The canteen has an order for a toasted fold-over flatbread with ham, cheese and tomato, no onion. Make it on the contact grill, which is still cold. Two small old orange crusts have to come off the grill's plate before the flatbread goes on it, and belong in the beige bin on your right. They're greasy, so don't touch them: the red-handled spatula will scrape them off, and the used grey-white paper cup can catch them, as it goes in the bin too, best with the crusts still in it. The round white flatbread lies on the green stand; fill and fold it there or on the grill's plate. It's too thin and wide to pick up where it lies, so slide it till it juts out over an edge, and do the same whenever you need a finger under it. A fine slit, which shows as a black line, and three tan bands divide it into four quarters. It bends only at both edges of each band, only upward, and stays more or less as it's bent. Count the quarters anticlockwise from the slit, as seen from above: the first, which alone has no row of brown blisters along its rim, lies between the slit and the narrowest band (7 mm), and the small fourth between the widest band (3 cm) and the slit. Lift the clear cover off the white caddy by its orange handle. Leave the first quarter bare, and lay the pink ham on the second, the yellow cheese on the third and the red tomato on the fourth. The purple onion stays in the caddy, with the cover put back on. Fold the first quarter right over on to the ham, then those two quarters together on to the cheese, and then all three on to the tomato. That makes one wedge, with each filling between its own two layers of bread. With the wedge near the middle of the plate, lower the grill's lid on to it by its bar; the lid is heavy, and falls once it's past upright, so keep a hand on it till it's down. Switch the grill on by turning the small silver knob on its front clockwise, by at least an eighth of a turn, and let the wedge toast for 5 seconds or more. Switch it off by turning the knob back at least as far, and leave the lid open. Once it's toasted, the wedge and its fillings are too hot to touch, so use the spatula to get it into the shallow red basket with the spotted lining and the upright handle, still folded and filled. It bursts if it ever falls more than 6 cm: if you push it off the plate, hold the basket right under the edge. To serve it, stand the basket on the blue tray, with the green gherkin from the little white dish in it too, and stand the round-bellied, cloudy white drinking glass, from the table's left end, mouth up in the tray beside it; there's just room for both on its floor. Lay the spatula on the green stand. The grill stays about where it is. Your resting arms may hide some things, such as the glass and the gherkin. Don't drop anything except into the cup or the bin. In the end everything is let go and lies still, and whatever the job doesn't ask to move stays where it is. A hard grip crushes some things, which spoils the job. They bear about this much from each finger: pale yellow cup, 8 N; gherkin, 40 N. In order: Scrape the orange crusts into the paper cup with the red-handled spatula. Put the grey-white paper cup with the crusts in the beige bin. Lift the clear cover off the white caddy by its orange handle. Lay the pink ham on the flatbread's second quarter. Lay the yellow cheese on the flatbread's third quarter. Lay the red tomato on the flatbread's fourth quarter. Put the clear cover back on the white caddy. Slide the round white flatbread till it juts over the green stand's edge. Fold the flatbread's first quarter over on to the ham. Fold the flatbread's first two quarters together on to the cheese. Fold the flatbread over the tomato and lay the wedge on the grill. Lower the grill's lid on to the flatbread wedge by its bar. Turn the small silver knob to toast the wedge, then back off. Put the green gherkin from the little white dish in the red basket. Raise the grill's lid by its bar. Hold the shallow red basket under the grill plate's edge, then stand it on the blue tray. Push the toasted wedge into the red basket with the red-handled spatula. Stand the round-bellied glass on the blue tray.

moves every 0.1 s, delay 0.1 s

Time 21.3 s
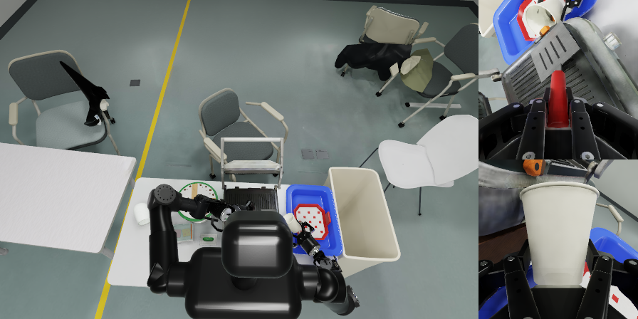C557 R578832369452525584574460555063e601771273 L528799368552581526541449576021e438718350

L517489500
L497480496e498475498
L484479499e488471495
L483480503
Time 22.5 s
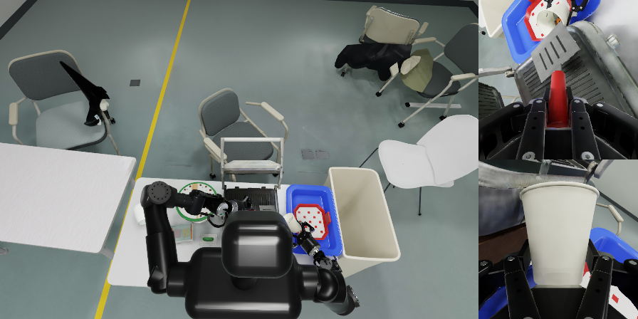C557 R578832369452525584574460555063e601771273 L522789367552581526542450576021e435705347

L494498499
L494497500e498491497
L496498499e500490497
L499497500
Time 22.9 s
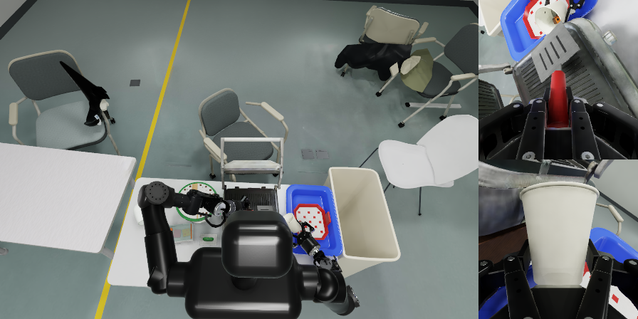C557 R578832369452525584574460555063e601771273 L520788367552582525542450576021e434704347

hold
hold
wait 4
R512492500 L487502505500497498490
R525484500 L474504510500494497490
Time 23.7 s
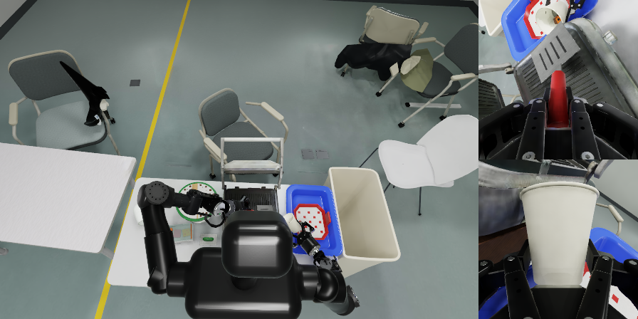C557 R579831369451525584574461555063e602770273 L519788368553581526541449576021e432703346

R526486500 L473505510499494498490
R525490501499504501500 L473503509499494497490
R527491501498508502500 L468504510499493497490
R529491501498510502500 L463505512499491497490
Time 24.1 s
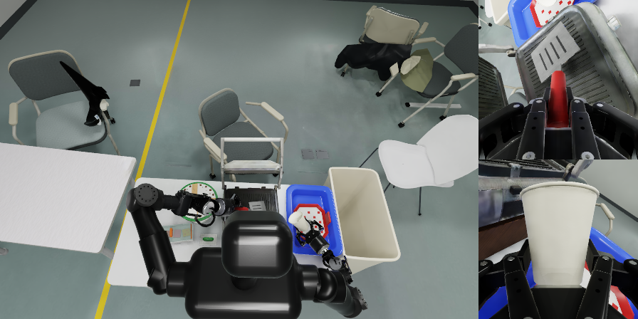C557 R590825369456525586578463550063e606767271 L507790372553579530532449580021e423704343

R518495500499506502500 L477502508500494498490
R515498501500506502500 L476502506500494499490
R519498502499510503500 L470502506499493498490
R522498502498512503500 L463503509499491497490
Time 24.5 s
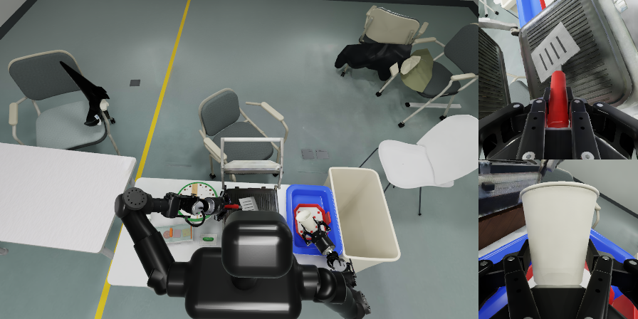C557 R599823369467525591585466541063e607766268 L496791376553578534522448583021e414705338

R511499500499507502500 L476502506500494498490
R512499501499507503500 L475502504500493499490
R519499502499510504500 L469502504500492498490
R522498502499512504500 L463503506500490498490
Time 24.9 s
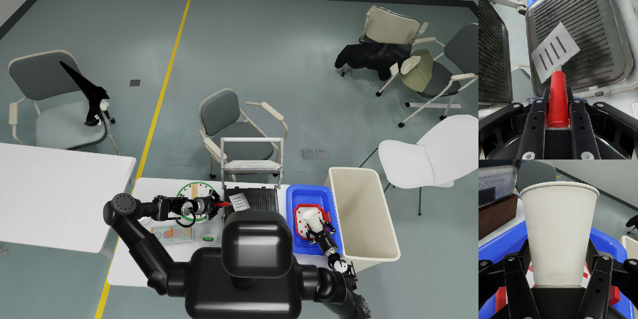C557 R607823370477525594591470530063e606766265 L485791378551576540512448584021e407705332

R513499500499507503500 L476501504500493499490
R513499500499507503500 L476502504500493499490
R520499501499510503500 L469503505501491498490
R523499501499511504500 L462505506501489498490
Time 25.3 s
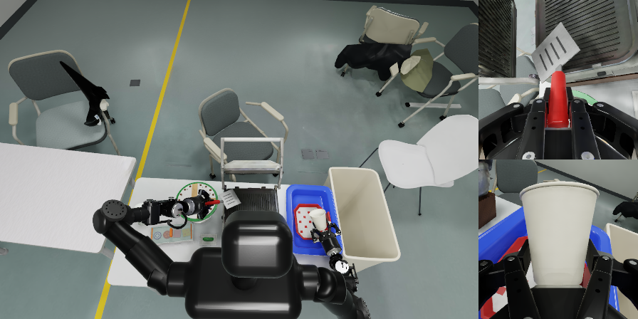C557 R614822370489526596595474518063e606766264 L473792381548575546501447585021e401706326

R514500501499507503500 L477503503500494499490
R515500501499507502500 L476504505500493500490
R521499501499510504500 L469506507501491499490
R524499500499512504500 L462508508501489499490
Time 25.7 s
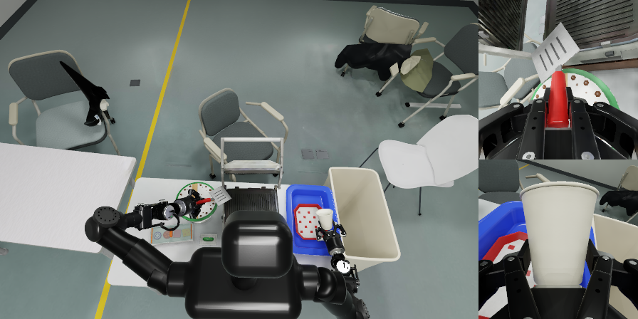C557 R623821370500527596598479506063e605766263 L462793383544573552490446584021e397707320

R514500500499507502500 L476505505500493500490
R514500500499507503500 L476505506501493500490
R522500500499510504500 L469507508501491500490
R525500500499511504500 L462510509501489500490
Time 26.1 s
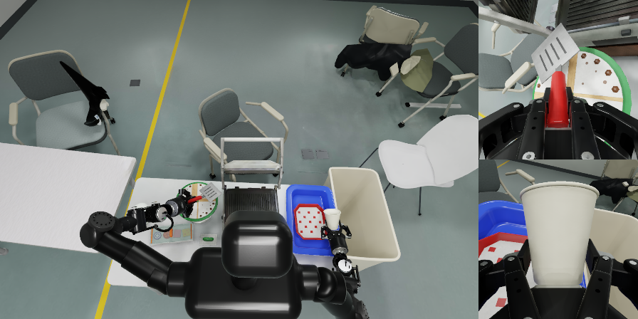C557 R631821370512528595598483493063e605766263 L451796386538572558480445581021e394708317

R515500501499507503500 L477506505500493500490
R514499502499507503500 L476506504500493500490
R520499502499510504500 L469507507501491500490e495507491
R524498502499512504500 L461509508501488501490
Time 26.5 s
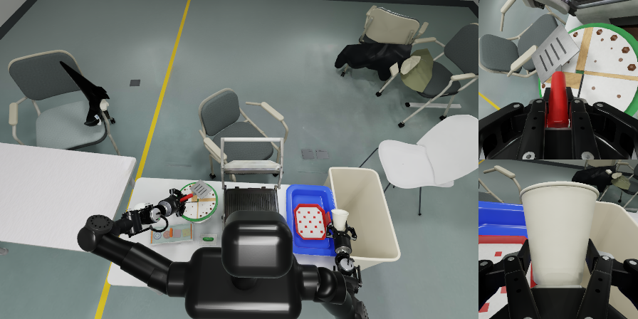C557 R640821369523531592597487480063e604766263 L441797390532570563471444577021e393709314

R514498502500507503500 L474509502500492501490
R513498502500506503500 L475506502500493500490
R519500501499510503500 L469504504501490500490
R523499501499512504500 L460505505502488501490
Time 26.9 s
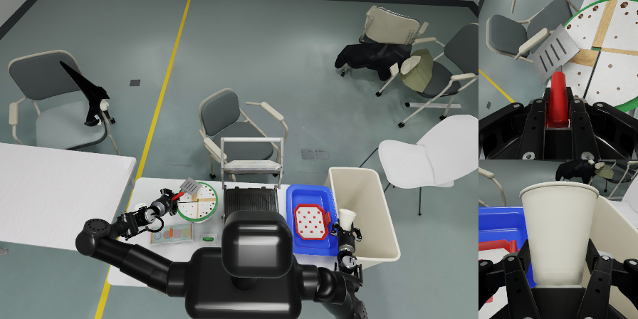C557 R648821368534534588594491468063e604767264 L429799392523570568461443572021e391711312

R512499502500507503500 L476505502501493501490
R513498502500507502500 L476508501501493501490
R518499500499510504500 L470511502501491500490
R522498500499511504500 L464515502501489501490
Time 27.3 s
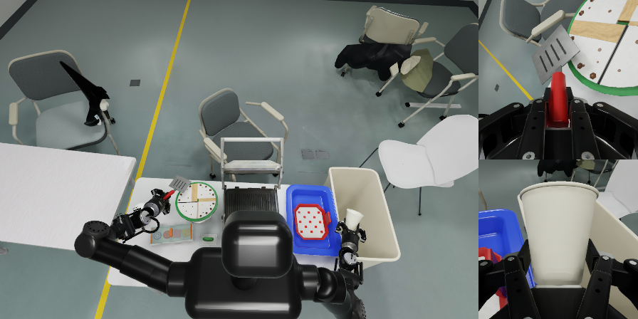C557 R656821368543537582589495455063e603768266 L417802394514568572452441565021e391712311

R512498502500506502500 L479510501500493501490
R512499502500507503500 L487518502500497500490
R518500499499510504500 L486527506500497500490
R521498500499511504500 L483536506499496500490
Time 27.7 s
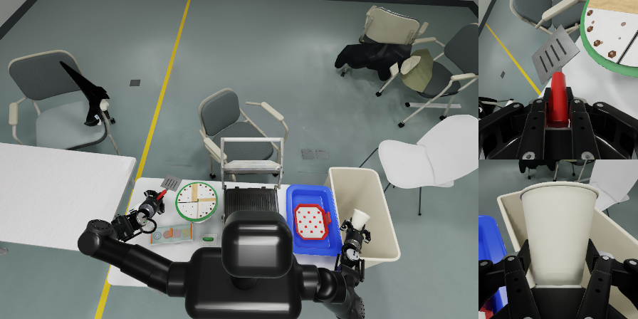C557 R663820367552540576583498444063e603768269 L408808397507567574447440559021e392716314

R512499501499507503500 L493524503
R508498502500505502500 L498525502
R511498500500506502500 L498531505
R512499500500507503500 L498538505
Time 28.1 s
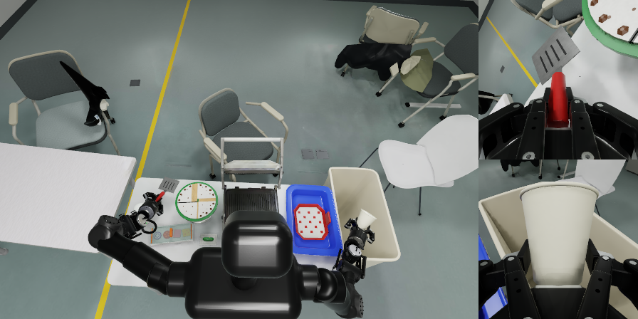C557 R668820366558542570577500436063e604769272 L405819399506566575445440558021e395723320

R507499501500505502500 L501526502
R502499502 L502526502
R499501502 L499530504
R498501501 L501530502
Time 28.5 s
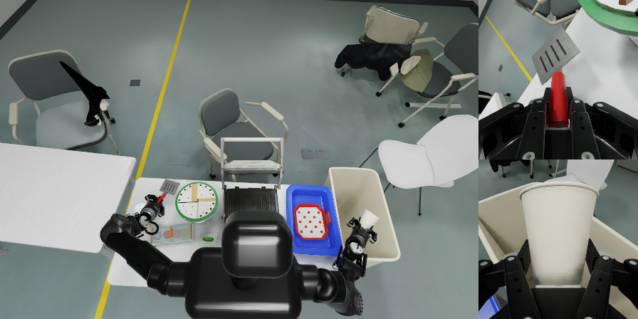C557 R671820366560543567574501433063e604769274 L404829401506566575445439558021e399732325

R498500502 L504526499
L503522499
L502515498
L503513498
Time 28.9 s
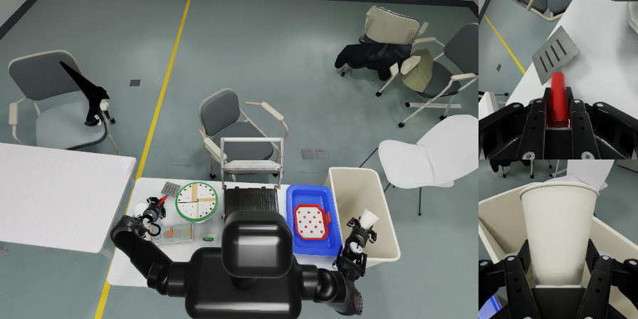C557 R670819367560543567574501433063e603769274 L404837402506567574446440559021e402740327

L502513499
L502514498
L502510498
L502508498
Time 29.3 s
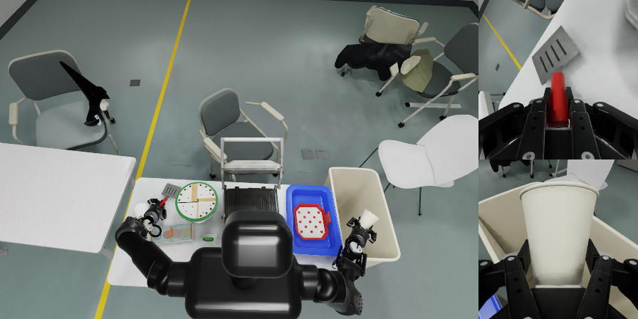C557 R670820367560543567574501433063e603769274 L404841402506567574446440558021e404744327

L502508499
L502508499
L502508499
L501508498
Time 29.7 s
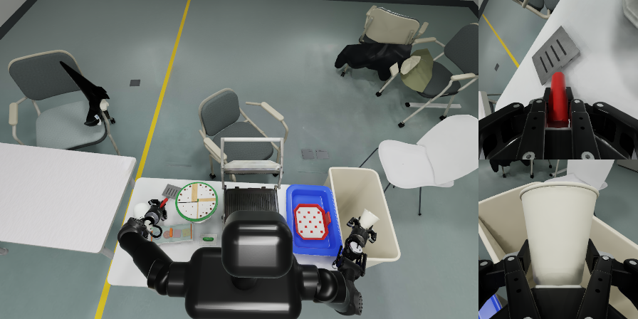C557 R670820367560543567574501433063e603769274 L404843402506567574446440558021e406747327

L502508498
L502506499
R500500500500500500525 L502504499499500500525
R500500500500500500525 L501502499499500500525
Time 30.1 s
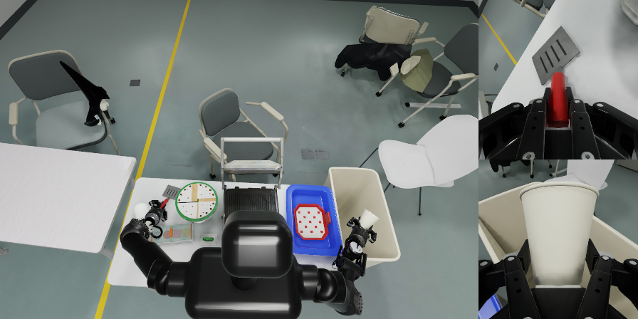C557 R670820367560543567574501433071e603769274 L405845402506567574446440559025e406748327

R500500499500500500516 L501502499499500500520
L501502499
L501502498
L501502498
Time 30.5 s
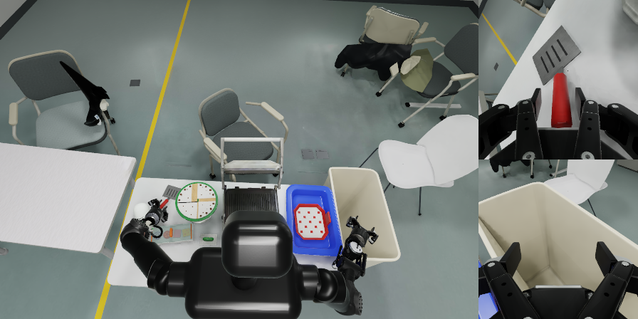C557 R670819367560543567574501433087e603769274 L405845402506567574446440559045e407748327

L501501499
hold
hold
hold
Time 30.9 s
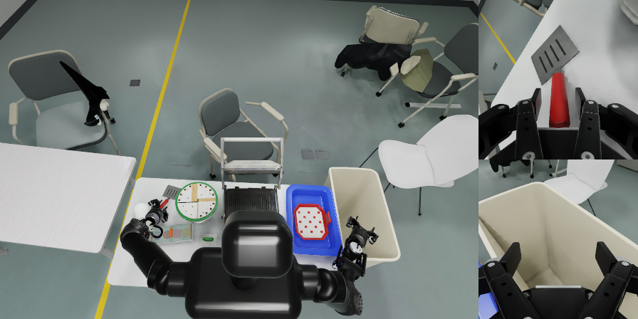C557 R670820367560543567574501433087e603769274 L405845401506567574446440559045e407748327

hold
hold
hold
hold
